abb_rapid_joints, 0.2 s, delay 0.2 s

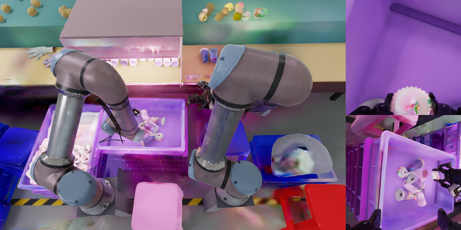R joints 67 -71 133 -140 -53 -24, 457 -173 3, 8 62 -78, 0 78 63, 87. L joints 60 -41 131 -180 -89 46, 431 216 -206, 0 1 -100, 97 26 0, 56. Camera -150 -45 937, 51 -1 -86, -6 -100 -2
T_ROB_R: MoveAbsJ [67.5,-70.9,133.5,-140.0,-52.6,-24.4], vmax, fine, tool0;
T_ROB_R: g_MoveTo 87.1;
T_ROB_L: MoveAbsJ [60.3,-40.6,130.8,-179.8,-89.2,46.2], vmax, fine, tool0;
T_ROB_L: g_MoveTo 55.8;

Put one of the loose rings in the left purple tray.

T_ROB_R: g_MoveTo 87.3;
T_ROB_L: MoveAbsJ [64.4,-61.1,134.9,-163.5,-89.2,50.3], vmax, fine, tool0;
T_ROB_L: g_MoveTo 15.6;
